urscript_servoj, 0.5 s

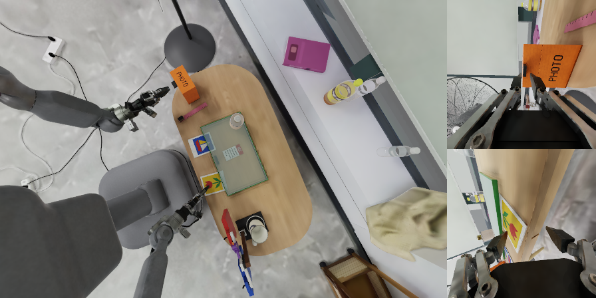R joints -69 59 -39 76 131 31 -23, 265 -57 -16, 77 34 -54, -49 -23 -84, 84. L joints 84 -43 15 -68 24 13 -73, 290 453 133, 99 17 -2, -2 -1 -100, 19. Camera 411 54 841, 2 6 -100, 93 -37 0
servoj([-1.2020, 1.0287, -0.6744, 1.3286, 2.2821, 0.5414, -0.4081]) # right
rq_move(12) # right
servoj([1.4692, -0.7536, 0.2636, -1.1894, 0.4106, 0.2320, -1.2783]) # left
rq_move(200) # left

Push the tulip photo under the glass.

servoj([-1.2093, 1.0603, -0.6146, 1.2853, 2.2407, 0.4936, -0.3892]) # right
rq_move(198) # left
